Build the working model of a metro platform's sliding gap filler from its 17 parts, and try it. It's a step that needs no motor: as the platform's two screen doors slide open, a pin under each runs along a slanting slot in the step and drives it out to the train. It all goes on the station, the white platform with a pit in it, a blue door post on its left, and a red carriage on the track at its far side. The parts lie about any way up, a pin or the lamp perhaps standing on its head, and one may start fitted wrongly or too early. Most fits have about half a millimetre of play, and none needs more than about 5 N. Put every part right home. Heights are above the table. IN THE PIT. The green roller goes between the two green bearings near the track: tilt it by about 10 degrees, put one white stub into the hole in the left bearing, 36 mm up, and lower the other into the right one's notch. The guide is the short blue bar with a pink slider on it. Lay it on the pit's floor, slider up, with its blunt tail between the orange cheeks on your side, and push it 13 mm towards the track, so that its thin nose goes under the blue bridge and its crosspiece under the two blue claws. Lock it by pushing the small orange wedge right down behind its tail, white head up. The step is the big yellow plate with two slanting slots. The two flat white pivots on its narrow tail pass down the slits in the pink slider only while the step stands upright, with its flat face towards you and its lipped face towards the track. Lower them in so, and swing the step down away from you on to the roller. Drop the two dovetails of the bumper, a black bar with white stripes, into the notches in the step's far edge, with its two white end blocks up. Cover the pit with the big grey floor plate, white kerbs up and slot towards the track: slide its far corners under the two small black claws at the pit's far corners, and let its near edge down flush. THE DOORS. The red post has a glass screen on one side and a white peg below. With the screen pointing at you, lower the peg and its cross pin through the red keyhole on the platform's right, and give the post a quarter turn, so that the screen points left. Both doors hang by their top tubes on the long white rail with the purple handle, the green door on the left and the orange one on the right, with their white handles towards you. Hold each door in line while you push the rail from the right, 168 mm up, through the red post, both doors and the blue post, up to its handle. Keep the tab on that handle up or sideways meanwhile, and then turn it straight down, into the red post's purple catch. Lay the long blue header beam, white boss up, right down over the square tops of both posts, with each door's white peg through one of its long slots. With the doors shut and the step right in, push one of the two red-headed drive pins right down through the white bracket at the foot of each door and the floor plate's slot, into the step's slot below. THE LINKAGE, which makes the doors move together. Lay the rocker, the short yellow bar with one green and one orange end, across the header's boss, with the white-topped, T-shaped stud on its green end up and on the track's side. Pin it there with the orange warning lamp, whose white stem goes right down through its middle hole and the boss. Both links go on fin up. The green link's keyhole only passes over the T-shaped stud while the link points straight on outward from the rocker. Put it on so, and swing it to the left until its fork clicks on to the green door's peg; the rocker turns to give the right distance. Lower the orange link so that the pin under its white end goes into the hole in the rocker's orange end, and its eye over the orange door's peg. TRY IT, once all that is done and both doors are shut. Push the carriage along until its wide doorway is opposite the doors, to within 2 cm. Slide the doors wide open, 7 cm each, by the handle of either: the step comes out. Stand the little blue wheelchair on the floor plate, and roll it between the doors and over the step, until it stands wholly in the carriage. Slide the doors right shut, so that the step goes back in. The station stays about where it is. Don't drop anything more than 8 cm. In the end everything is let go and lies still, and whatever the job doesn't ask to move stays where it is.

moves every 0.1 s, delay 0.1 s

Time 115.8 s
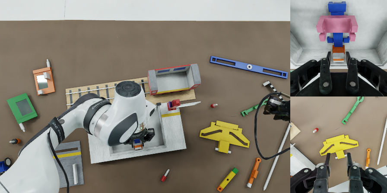C581 R602656264500600500588500452030e632583148 L498708235506587450599501514038e421599189

L499499498
L499500497
L499500497
L499501497
L499501497
L499501497
L499500498
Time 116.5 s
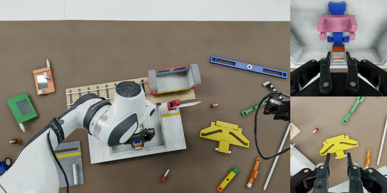C581 R602656264500600500588500452030e632583148 L498708235506587451599501514038e421598188

hold
hold
hold
R499504498498492501540 L499490504
R498508497497484502540 L499481509
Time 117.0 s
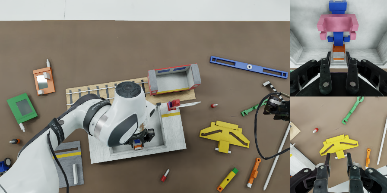C581 R602656264500600500588500453031e632584148 L498708235506587451599501514038e421598188

R496515494493468504539 L493465516
R495521491490457505526 L489452522501499499500
R493526488488449507513 L467449521505499499500
R491526488487446509500 L448453518508500499500
